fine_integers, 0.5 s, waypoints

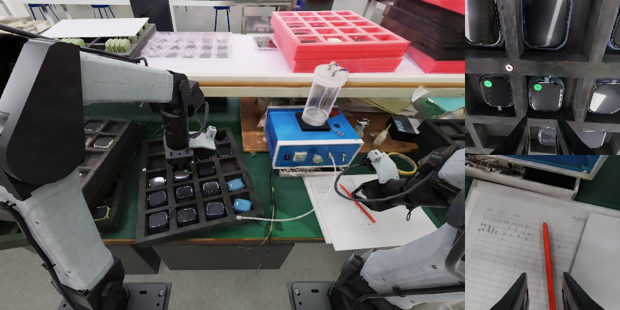R 238 -356 51, 52 17 -83, 30 -95 -1, 30. L 322 142 77, 5 12 -99, -96 -26 -8, 25. Camera -62 2 516, 69 -2 -72, -1 -100 1
23829,-35638,5084,-28852,-4325,-8630,3040,32154,14215,7729,-24035,18253,439,2459

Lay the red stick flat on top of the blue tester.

23800,-35606,5072,-28866,-4312,-8603,2988,31589,14181,6022,-23930,18526,802,2403
